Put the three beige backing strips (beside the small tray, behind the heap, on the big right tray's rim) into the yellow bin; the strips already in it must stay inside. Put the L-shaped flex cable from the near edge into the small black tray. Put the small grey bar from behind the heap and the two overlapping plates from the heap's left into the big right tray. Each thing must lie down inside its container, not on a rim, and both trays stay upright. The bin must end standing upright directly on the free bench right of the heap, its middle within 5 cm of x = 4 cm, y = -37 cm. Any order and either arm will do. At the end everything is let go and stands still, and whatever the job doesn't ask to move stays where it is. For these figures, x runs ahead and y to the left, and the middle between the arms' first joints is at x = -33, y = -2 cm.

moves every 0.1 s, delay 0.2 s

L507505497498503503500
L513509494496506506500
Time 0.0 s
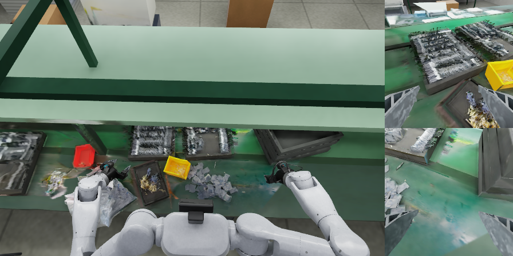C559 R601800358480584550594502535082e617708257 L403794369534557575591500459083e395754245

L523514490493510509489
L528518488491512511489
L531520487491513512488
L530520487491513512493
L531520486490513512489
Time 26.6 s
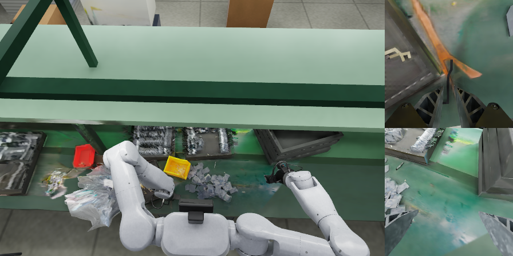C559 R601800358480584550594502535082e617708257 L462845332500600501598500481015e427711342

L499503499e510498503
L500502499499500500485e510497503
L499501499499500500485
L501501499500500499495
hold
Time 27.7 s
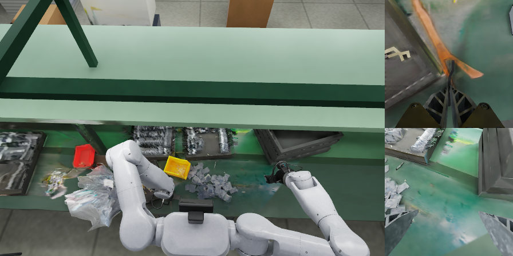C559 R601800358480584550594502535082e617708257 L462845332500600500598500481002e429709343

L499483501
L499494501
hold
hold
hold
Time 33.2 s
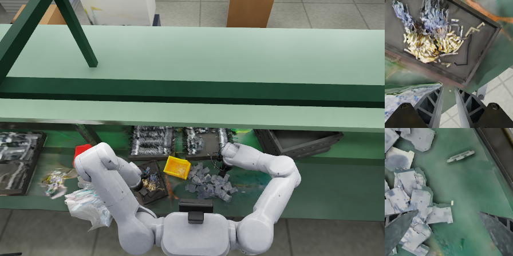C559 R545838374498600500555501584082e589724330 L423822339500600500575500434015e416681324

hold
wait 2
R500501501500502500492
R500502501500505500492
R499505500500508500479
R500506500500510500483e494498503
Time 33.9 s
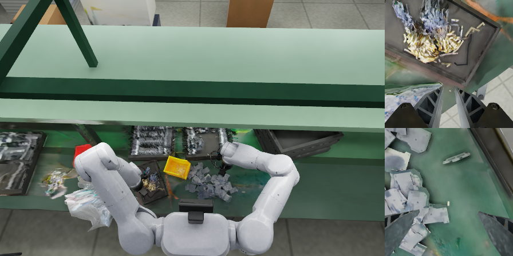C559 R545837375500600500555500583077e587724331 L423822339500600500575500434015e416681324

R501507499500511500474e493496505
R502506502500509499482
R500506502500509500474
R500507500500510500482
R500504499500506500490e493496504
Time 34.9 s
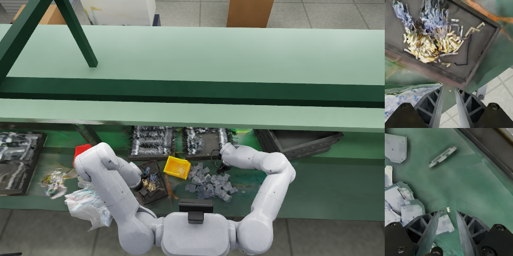C559 R545842376500600500575500567020e583724334 L423822339500600500575500434015e416681324

R501504500e492495504
R500503500e490493505
R501502501
R500503501
R500504500
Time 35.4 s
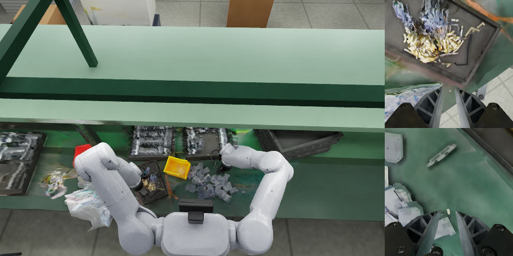C559 R545844376500600500576500566020e581723335 L423822339500600500575500434015e416681324

R501505499
R501505499
R501504499e493497503
R500503498e492496504
hold
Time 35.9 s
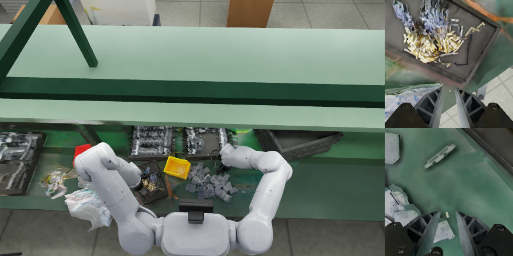C559 R545846376499600500576500565020e580724336 L423822339500600500575500434015e416681324

hold
R501501499
R501501499
R501502499
R501501499
R501501499
R501501499
R501501499
R501501499
R501501499
R501501499
R501501499
R501502498500500499493
R502502498500500499493
R501501497499500500483
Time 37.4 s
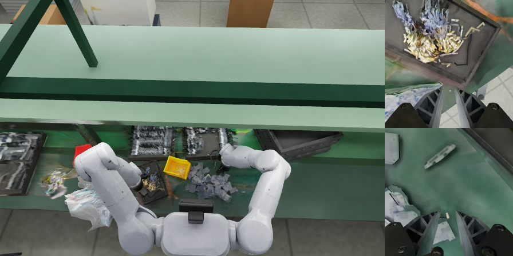C559 R545846376500600501576500565019e578722336 L423822339500600500575500434015e416681324

R500501496499500500486
R500502497
R500501497
R500500498
R500501498
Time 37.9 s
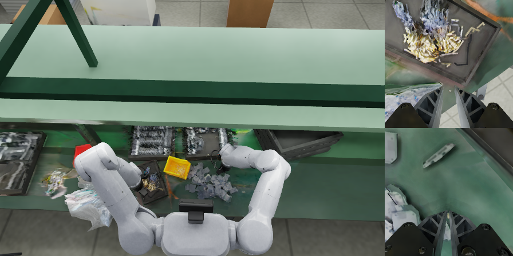C559 R545846376500600501576499565002e578722336 L423822339500600500575500434015e416681324

R500495498
R500489498
R500488501
R500487502
R500485501e499485500
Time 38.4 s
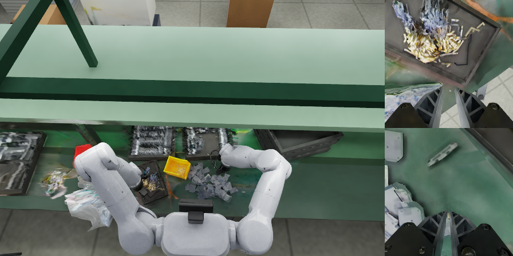C559 R545844375500600500575500566002e579721336 L423822339500600500575500434015e416681324

R500483502e499483500
R501483502
R499484501
R500484501
R501486501
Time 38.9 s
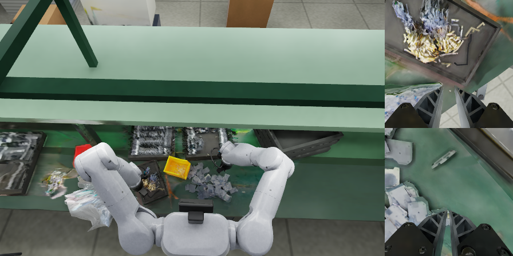C559 R545837376500600500575500566002e579715336 L423822339500600500575500434015e416681324

R501491502e498490500
R501496501e496493501
hold
hold
hold
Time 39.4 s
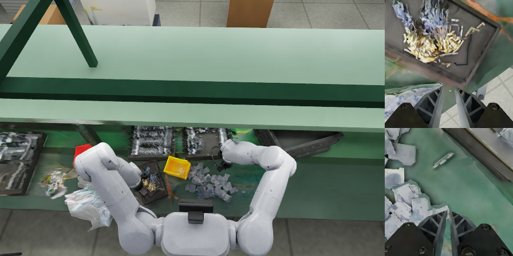C559 R545833376501600500576499565002e579711335 L423822339500600500575500434015e416681324

hold
R494498502500499501499e496499501
R480496506502496502499e486496505
R463493513504493503499e472492509
R446489515505489503499e459488511
R433486515506485503499e448486510
R423485510507482504499e439484506
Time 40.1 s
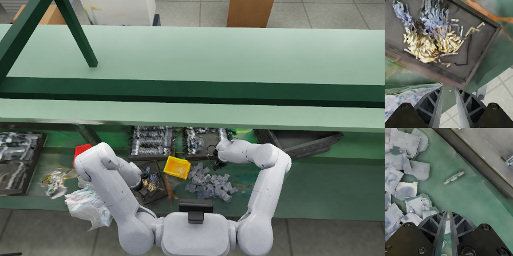C559 R535831379497600503571500570002e571708338 L423822339500600500575500434015e416681324

R419485504507481504499e434484501
R420486497507480503499e433486495
R423489492507480503499e436488490
R432492486506481503499e442492486
R444495484505484502499e451494485
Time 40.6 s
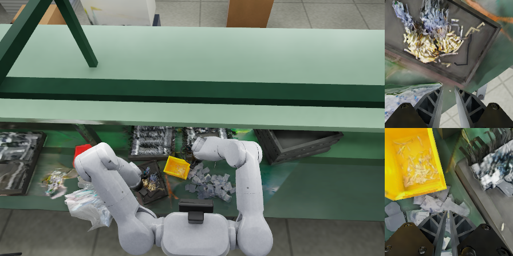C559 R496824382486598512547496588002e543701340 L423822339500600500575500434015e416681324

R459497486503487500499e463497486
R475498491502492500499e477499491
R490499498502497500499e490499496
hold
hold
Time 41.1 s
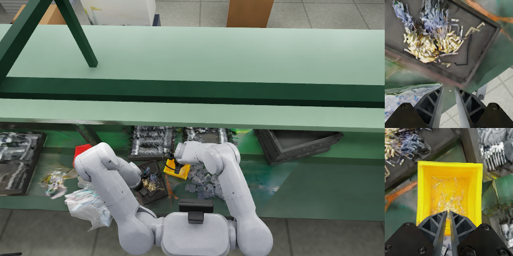C559 R474822377480597514527492596002e523699335 L423822339500600500575500434015e416681324

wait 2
R499506501
R497512502
R496515501e510519510
R497511500e515517511
R496511500
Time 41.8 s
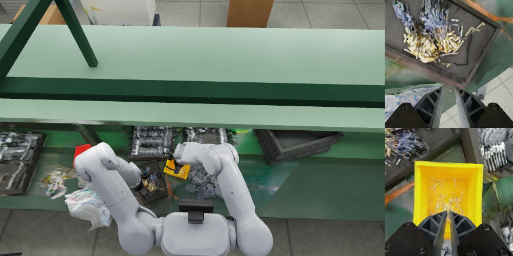C559 R473825378481597515526490596002e522702335 L423822339500600500575500434015e416681324

R497513502
R498515502
R497515501e509522507
R496515501e512524508
R496515500
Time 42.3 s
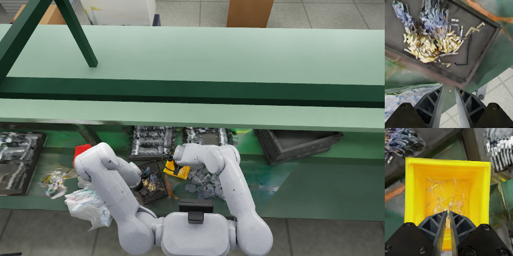C559 R472831379481597515526490596002e525709338 L423822339500600500575500434015e416681324

R497515502
R497515502
R497516501e504522502
R498511499e507517503
R499504499499501501514
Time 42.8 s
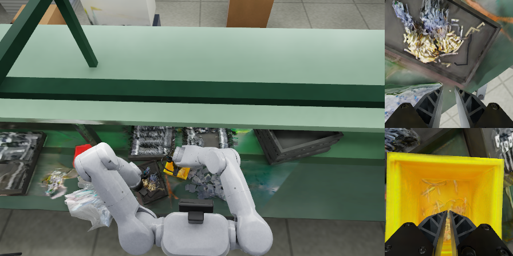C559 R470838380481597515526491596002e527718340 L423822339500600500575500434015e416681324

R500500501499501500510
R500500501499501500506
hold
hold
hold
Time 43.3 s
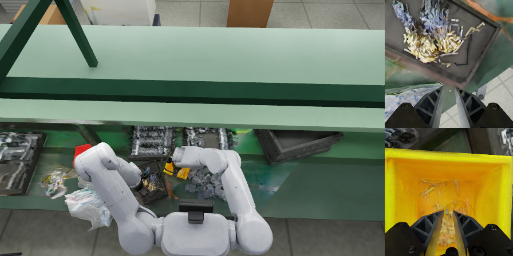C559 R470840380481597514527491596012e529721341 L423822339500600500575500434015e416681324

R502494500
R503488499
R504485500
R503490501e511495503
R503490501501500500505e512496503
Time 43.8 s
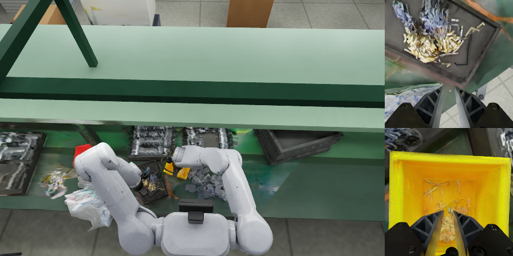C559 R470837379480597513527492596012e530720341 L423822339500600500575500434015e416681324

R503488498500501501505
R504485498
R504484500
R504484500
R503487500
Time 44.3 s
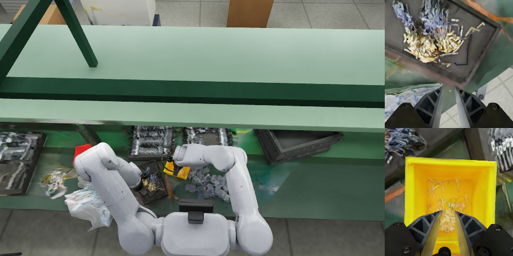C559 R472831378480597514527492596016e534715342 L423822339500600500575500434015e416681324

R503487500
R504486500e510492501
R504486500e510492501
R502492501
R501497501
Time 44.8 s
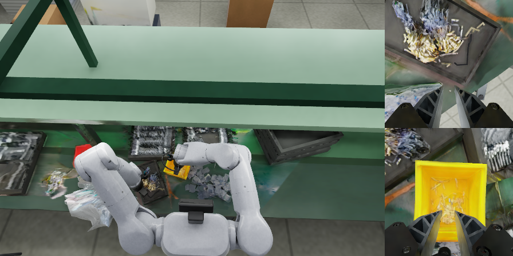C559 R473825377480597514527492596016e537710342 L423822339500600500575500434015e416681324

hold
hold
R509499508500502500500e507500501
R531498526499508502500e526503504
R561498545497516503500e550508505
R588501554497522504500e566513502
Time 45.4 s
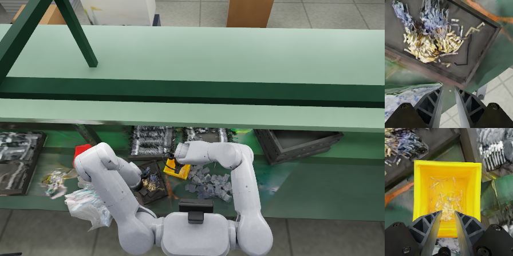C559 R476823379480597514529492595016e542710341 L423822339500600500575500434015e416681324

R600506549497523504500e569514496
R595508534496521503500e560514491
R567507518497515501500e540510492
R530504507499507500500e518505496
R506501501
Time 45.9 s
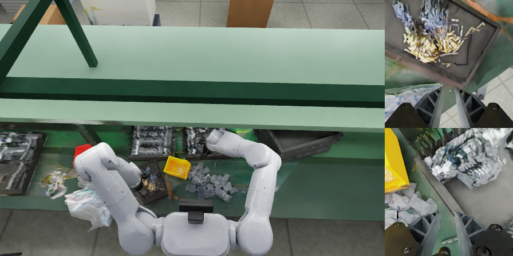C559 R517825398480597516558499581016e568714340 L423822339500600500575500434015e416681324

hold
hold
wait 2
R499506501
R498512502
R497512502
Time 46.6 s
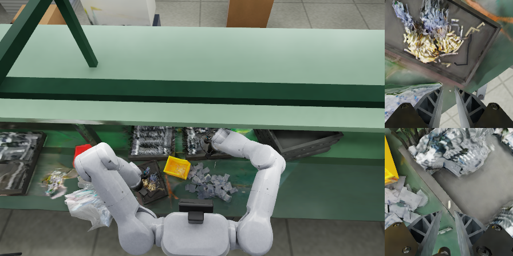C559 R521825399480597516561499579016e571716339 L423822339500600500575500434015e416681324

R497512501
R497514502
R498511501
R498508500
R497507501
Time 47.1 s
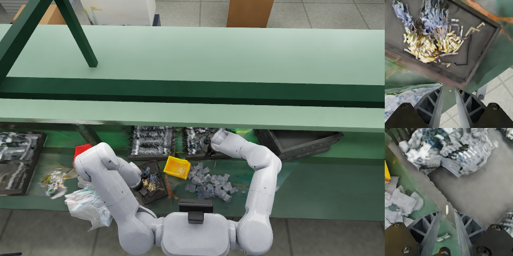C559 R521831400480597516561499579016e569720340 L423822339500600500575500434015e416681324

R497507500
R498506499
R499504500
R500503500
R499502500500499500484
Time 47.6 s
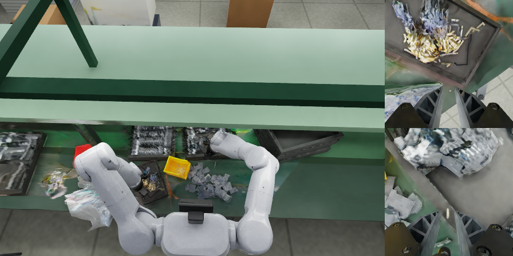C559 R520834401480597516561499579016e568722340 L423822339500600500575500434015e416681324

R499501500500499500484
R499501499499500500495
hold
hold
hold
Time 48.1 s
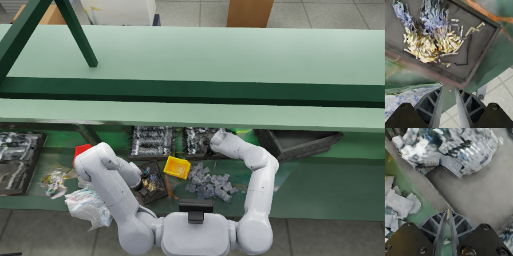C559 R520834401480597516561500579002e567723340 L423822339500600500575500434015e416681324

R500495498
R501489497
R503488499
R504486501
R504485500
R504483501
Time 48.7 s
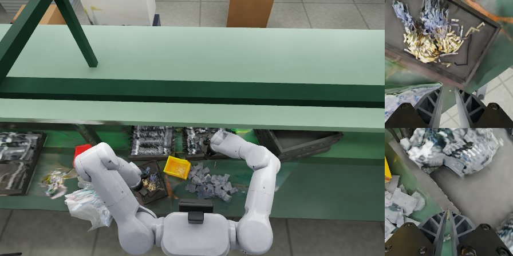C559 R520831399480597515561500579002e569720340 L423822339500600500575500434015e416681324

R504483500
R504483500
R504485500
R502491502
R501496502
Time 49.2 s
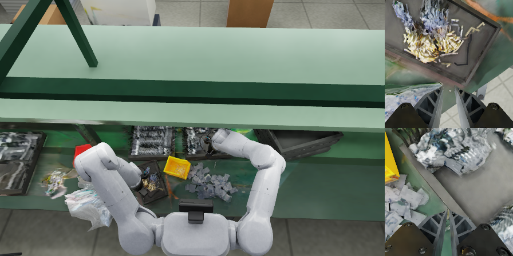C559 R522825398480597515561500579002e572715339 L423822339500600500575500434015e416681324

R500498501
R500498501
R500498501
R501498501
R501498501
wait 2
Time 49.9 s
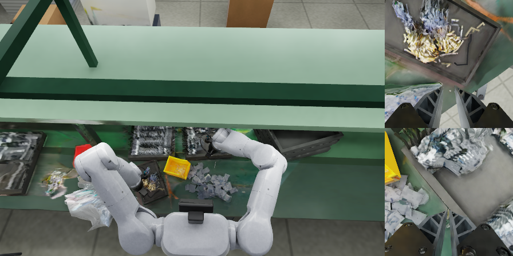C559 R522823399480597515561500579002e572714339 L423822339500600500575500434015e416681324

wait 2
R494500499500499500499e496500501
R478500496500495498499e483499505
R456501491501491495499e465498509
R437501484501487493499e449498510
R426501475501484491499e439499507
R421501468502483491499e434499502
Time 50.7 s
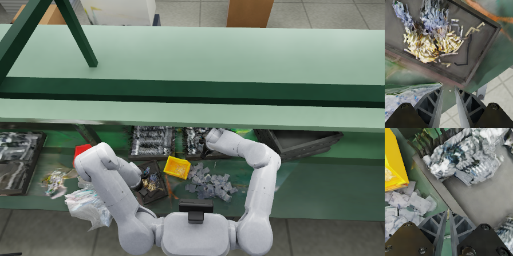C559 R511823397483598514555497583002e564713340 L423822339500600500575500434015e416681324

R423502462502483492499e434500497
R434503461502485492499e441501492
R449503466502488494499e453501491
R467502476501492497499e470501493
R487501491501496498499e487500496
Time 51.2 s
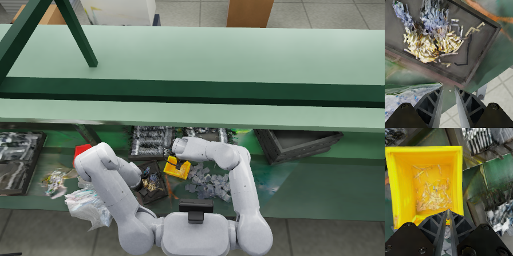C559 R477824382494599513532490594002e536713342 L423822339500600500575500434015e416681324

R497500500
hold
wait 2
R500506501
R499512502
R499515501
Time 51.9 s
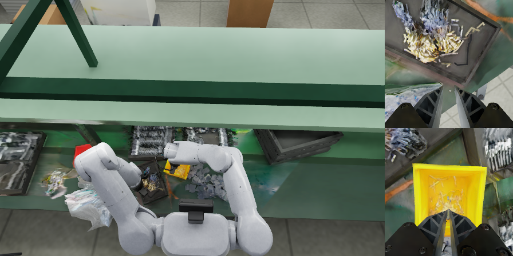C559 R471824378496599514527488596002e529714340 L423822339500600500575500434015e416681324

R499515499
R499516499
R498517500
R498516500
R498516499
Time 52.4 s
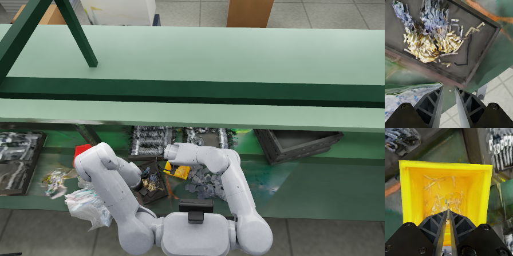C559 R471831379496599514526487596002e527719340 L423822339500600500575500434015e416681324

R499511498
R499512499
R499514500
R499514499
R498508498499500500514
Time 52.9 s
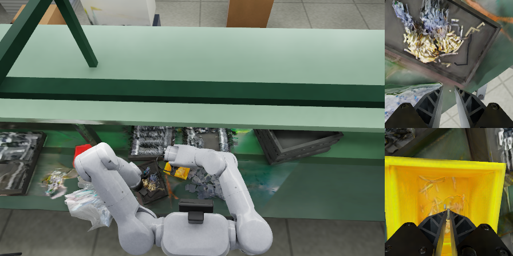C559 R471837380496599514526487596002e526724339 L423822339500600500575500434015e416681324

R499503498499500500510
R499501499500500500506
hold
R500501498
R500501498
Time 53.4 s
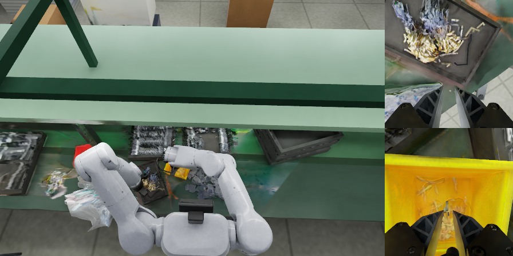C559 R471840381496599514527488596011e525727339 L423822339500600500575500434015e416681324

R500495498499500500506
R500489498499500501506
R500484499e510489504
R502483501501500500511
R502484500501500500511
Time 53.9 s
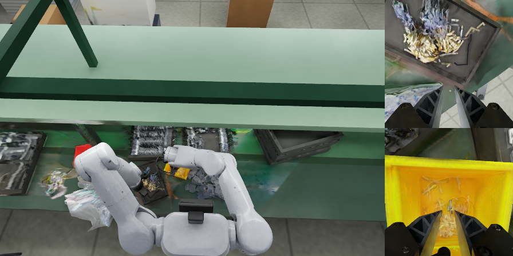C559 R470837379496599513526489596016e525725339 L423822339500600500575500434015e416681324

R501484500500500500506
R501484500
R501483500
R501487500
R501487501501500500506
